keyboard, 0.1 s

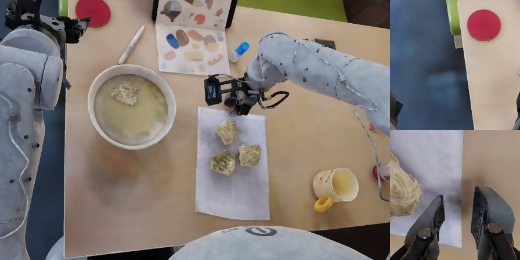R 411 821 320, 0 98 -21, 2 21 98, 26. L -71 620 398, 5 56 83, 100 0 -6, 120. Camera 836, 33 90 27, 94 -34 0

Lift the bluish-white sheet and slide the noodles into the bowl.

R> x2
